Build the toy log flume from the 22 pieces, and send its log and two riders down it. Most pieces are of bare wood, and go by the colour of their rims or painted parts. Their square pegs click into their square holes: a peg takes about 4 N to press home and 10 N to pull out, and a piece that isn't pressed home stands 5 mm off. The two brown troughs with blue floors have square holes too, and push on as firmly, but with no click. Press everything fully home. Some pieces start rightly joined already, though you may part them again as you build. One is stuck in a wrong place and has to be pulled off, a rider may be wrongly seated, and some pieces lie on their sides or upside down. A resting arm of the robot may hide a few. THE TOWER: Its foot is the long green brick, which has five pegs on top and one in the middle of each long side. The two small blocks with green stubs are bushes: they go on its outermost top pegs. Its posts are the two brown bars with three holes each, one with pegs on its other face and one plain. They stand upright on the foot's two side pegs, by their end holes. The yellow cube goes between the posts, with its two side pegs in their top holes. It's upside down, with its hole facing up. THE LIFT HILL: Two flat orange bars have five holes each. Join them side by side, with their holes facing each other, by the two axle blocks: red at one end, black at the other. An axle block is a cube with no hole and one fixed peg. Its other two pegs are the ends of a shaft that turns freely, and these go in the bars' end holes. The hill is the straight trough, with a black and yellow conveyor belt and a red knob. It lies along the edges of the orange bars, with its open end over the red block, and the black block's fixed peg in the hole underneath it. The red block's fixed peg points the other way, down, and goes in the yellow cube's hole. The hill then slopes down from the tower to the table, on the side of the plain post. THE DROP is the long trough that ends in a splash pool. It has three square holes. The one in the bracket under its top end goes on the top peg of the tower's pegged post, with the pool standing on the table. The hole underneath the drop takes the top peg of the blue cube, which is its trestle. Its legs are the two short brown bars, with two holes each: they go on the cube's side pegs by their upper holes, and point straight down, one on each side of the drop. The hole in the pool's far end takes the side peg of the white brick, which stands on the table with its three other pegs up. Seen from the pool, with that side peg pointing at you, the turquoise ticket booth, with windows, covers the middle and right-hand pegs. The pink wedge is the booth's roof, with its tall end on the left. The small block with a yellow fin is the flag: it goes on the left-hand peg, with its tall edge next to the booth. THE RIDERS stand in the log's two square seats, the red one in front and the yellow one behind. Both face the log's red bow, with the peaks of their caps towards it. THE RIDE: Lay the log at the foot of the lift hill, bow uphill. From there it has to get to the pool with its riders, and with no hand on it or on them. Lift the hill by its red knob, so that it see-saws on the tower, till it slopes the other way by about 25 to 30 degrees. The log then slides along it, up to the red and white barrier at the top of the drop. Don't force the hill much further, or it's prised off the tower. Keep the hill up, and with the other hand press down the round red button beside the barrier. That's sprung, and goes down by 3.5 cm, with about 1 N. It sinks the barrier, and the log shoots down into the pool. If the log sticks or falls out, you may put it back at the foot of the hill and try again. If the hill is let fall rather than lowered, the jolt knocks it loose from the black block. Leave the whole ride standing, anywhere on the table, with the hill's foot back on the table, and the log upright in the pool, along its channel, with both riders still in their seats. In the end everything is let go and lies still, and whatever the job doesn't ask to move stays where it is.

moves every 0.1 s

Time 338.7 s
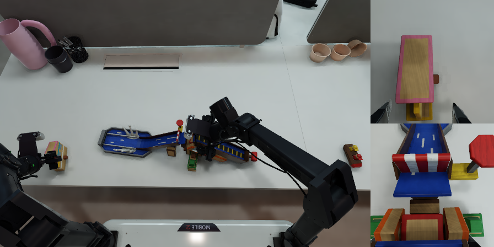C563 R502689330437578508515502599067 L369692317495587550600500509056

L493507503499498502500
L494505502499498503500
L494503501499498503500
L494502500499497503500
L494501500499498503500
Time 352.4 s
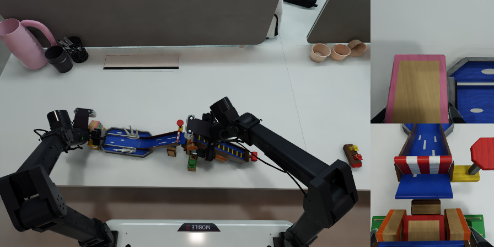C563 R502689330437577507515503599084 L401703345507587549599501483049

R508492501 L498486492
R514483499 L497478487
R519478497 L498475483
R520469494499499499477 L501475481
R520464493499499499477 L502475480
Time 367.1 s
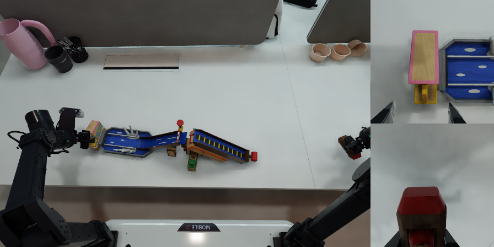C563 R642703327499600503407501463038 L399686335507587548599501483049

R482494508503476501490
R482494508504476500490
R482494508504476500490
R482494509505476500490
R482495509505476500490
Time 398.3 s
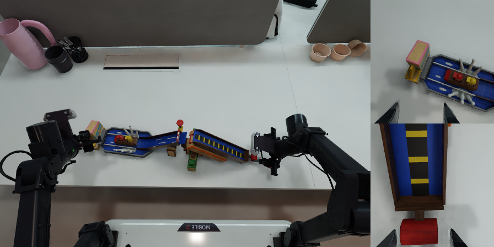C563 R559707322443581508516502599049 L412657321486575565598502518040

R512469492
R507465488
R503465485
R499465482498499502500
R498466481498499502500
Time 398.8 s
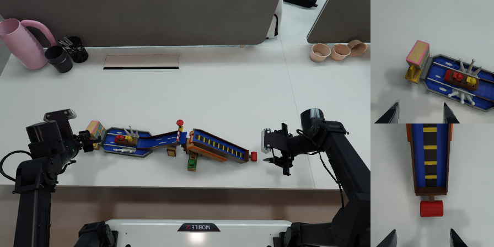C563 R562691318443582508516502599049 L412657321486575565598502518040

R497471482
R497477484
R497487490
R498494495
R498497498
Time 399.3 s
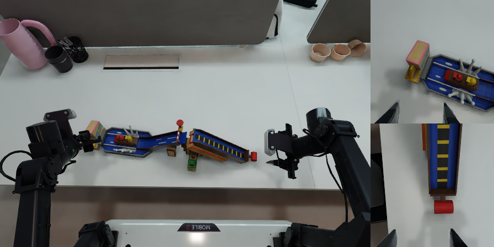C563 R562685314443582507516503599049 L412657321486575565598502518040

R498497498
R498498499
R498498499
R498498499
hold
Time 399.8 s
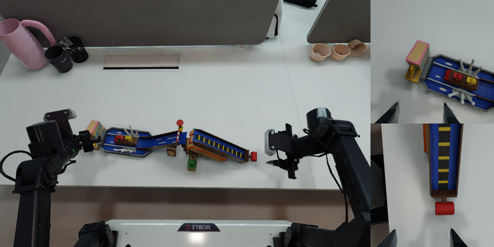C563 R561684313442581506515503599049 L412657321486575565598502518040

hold
hold
hold
hold
hold
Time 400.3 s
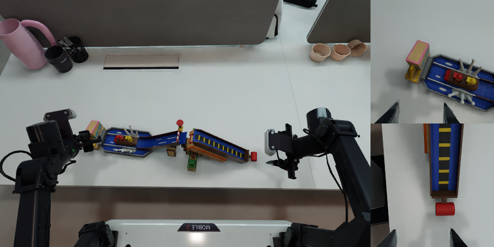C563 R561684313441581506515503599049 L412657321486575565598502518040

hold
hold
hold
hold
hold
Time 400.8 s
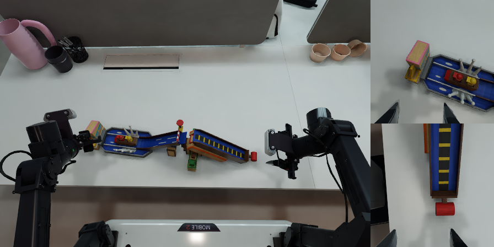C563 R561684313441581506515503599049 L412657321486575565598502518040

hold
hold
hold
hold
hold
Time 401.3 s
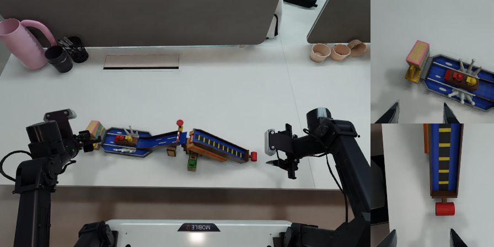C563 R561684313441581506515503599049 L412657321486575565598502518040

done
